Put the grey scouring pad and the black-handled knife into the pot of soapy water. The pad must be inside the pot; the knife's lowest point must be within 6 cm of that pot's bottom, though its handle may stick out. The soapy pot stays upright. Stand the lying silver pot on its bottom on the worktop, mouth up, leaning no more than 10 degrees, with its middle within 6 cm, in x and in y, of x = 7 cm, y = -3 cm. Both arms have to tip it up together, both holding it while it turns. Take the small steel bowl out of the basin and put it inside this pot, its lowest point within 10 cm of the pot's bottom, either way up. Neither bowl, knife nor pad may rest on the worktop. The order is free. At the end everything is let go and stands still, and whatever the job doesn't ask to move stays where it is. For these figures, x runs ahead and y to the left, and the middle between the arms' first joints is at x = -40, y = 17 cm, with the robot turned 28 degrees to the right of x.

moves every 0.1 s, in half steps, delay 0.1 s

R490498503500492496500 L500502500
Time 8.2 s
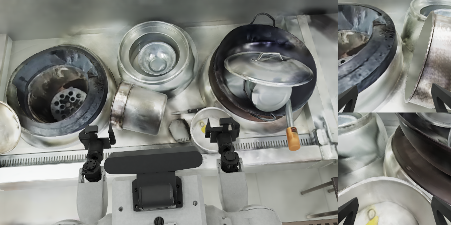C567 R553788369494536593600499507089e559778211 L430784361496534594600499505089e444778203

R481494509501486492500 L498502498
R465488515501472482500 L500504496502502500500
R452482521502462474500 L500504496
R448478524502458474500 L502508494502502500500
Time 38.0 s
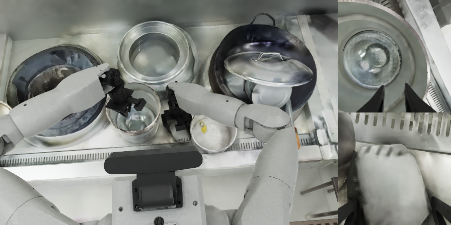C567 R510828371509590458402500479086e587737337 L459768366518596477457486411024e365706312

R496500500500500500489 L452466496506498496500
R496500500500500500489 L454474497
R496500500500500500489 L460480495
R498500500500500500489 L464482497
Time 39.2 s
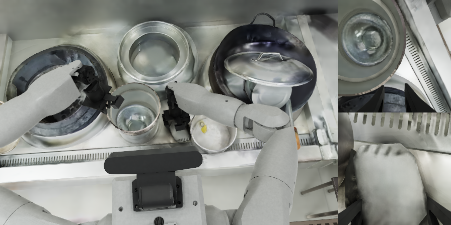C567 R510828371509590458402500479073e587737337 L442758365519596481458491410024e354698300

L492494499
L496498500
hold
hold
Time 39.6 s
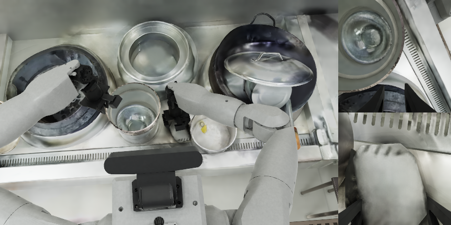C567 R510828371509590458402500479073e587736338 L441757365519596481458491410024e354697299

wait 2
R500486504
R497472510
R496444528502502502500
R493418544504504502500
R497402566502514506500
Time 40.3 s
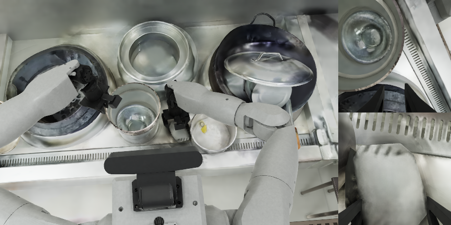C567 R509823372509590457402500479073e587734339 L441757365519596481458491410024e354697299

R502400580501522508500
R510406583499528512500
R518412582495532512500
R528424560497528510500
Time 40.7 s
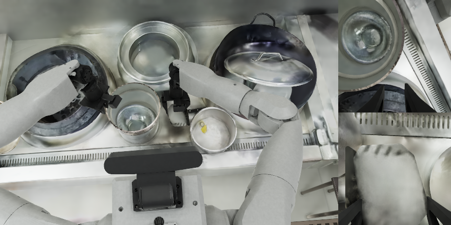C567 R507805385495589454400492494073e590726343 L441757365519596481458491410024e354697299

R535432539504520506500
R546452495508504503500e563460487
R555470466510492499500e574464477
R549480466510490497500
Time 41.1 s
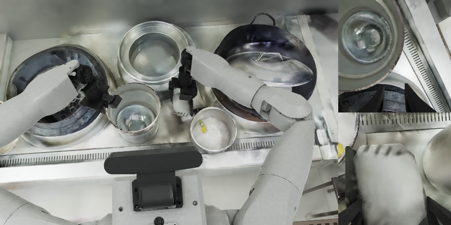C567 R515793388488590458401488502073e600719341 L441757365519596481458491410024e354697299

R547484461510492499500
R551490456512488497500
R556488446512486497500
R560498448516490497500
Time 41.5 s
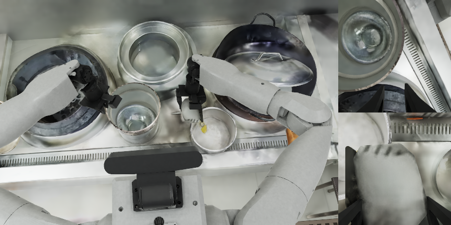C567 R522790381493593464401490494073e610716336 L441757365519596481458491410024e354697299

R562506448518492499500
R562510448516494499500
R562522452518498501500
R559530458520500503500
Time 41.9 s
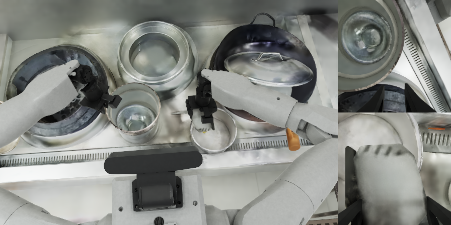C567 R534792371495597478401491486073e624715324 L441757365519596481458491410024e354697299

R557532458516500501500
R549546466512500499500
R538560475510498499500
R528556480506498496500
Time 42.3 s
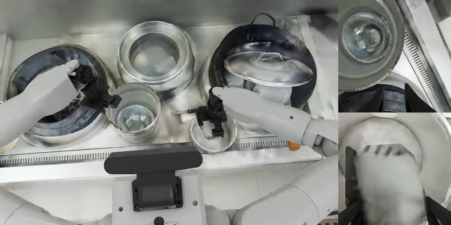C567 R543801366494599489402492484073e633716314 L441757365519596481458491410024e354697299

R519552485500498496500
R510546495500498496500
R508542501
R500534498500498498500
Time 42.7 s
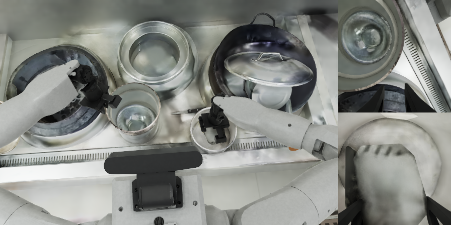C567 R547809364497599490402495483073e633719311 L441757365519596481458491410024e354697299

R498526496
R500520496498498498500
R502514500
R502514502
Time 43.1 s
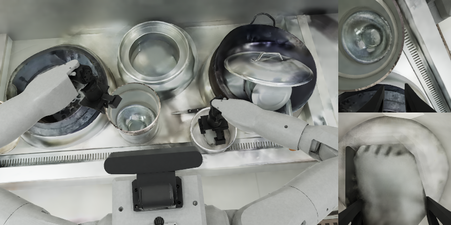C567 R546814364497599490402495482073e632721312 L441757365519596481458491410024e354697299

R500516500
R500516498500498498500
R500516496
R498510498
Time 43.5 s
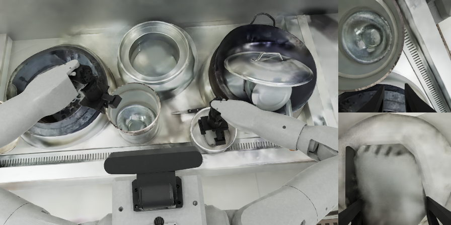C567 R547817364498599490402497481073e631722312 L441757365519596481458491410024e354697299

R500504500500500500516
R500502500500500498516
R500500502500500498511
hold
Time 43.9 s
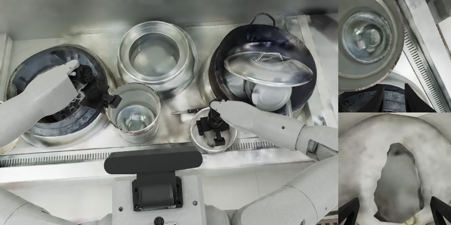C567 R547818363499599490402497481088e631723312 L441757365519596481458491410024e354697299

hold
hold
hold
hold
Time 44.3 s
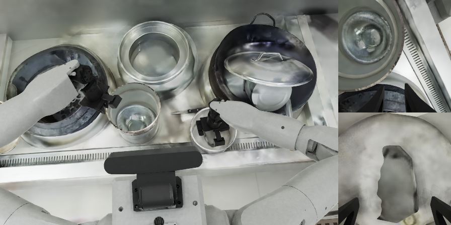C567 R547818364499599490402497481088e631723312 L441757365519596481458491410024e354697299

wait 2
R500486502500508500500
R502472504502516498500
R503442512504530494500
R505416518507542492500
R506400531511550491500
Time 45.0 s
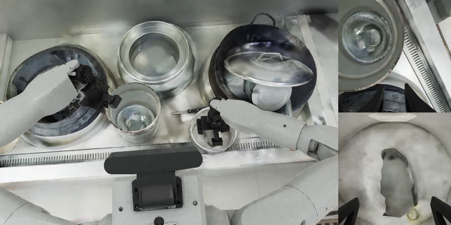C567 R547812363502599490400501497088e631721312 L441757365519596481458491410024e354697299

R506398531511554489500
R491422537509554489494
R476442546509554491494e474506530
R455472563507554490489e448522550
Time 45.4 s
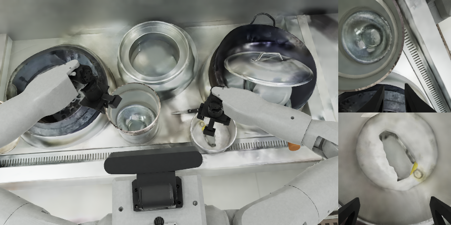C567 R547793372509599495409510540082e629718316 L441757365519596481458491410024e354697299

R437494569507552490489
R431510571505552488489
R430508573507552488489
R441516568509552489489
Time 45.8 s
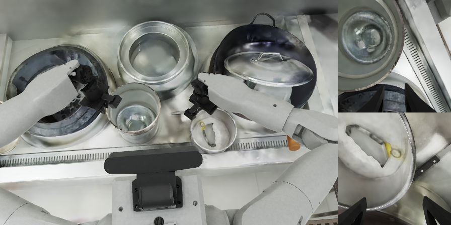C567 R538793383515599494429515569066e619722326 L441757365519596481458491410024e354697299

R452524559509552489489e426502555
R471548534507552486489e439502542
R486560523507554484489
R495568512505550486489
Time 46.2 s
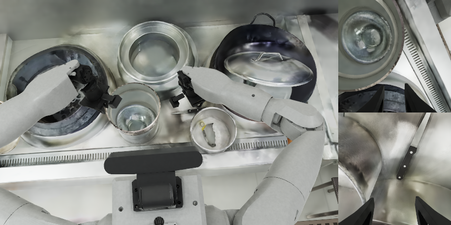C567 R530800393522597493463515591048e605725335 L441757365519596481458491410024e354697299

R502576502503546488490
R500564494501534490495
R500546494501522492500e480510504
R498518500502510498500e492498505
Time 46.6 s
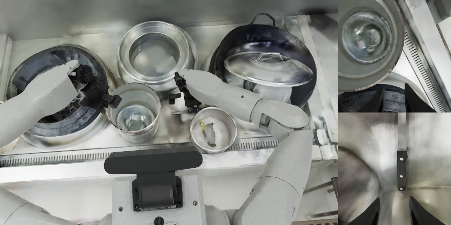C567 R531813393527595487492515598036e598730336 L441757365519596481458491410024e354697299

R498498506
R499490510
R500494506
hold
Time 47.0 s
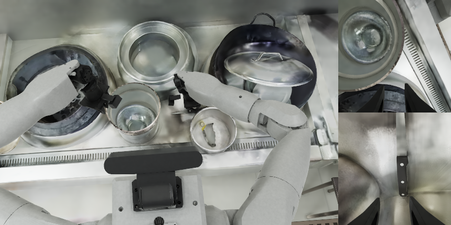C567 R530815393527595487494515599036e597730337 L441757365519596481458491410024e354697299

hold
R504512504500498498500
R506524506500496496500
R506536506500494494500
R502538502500494494500
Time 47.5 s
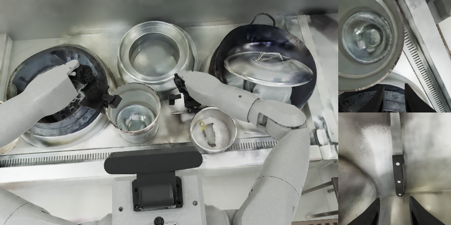C567 R532817395529595489493514599036e596731337 L441757365519596481458491410024e354697299

R498536498500494496500
R498530496
R502524498498496498500
R502516500
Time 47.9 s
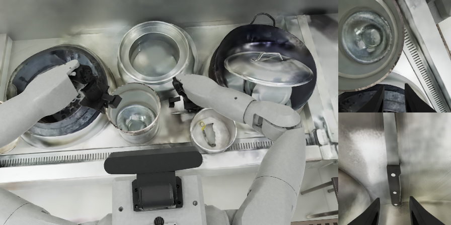C567 R531822395531595490491514599036e593733337 L441757365519596481458491410024e354697299

R500516500
R498518498500498498500
R500520496
R498520496
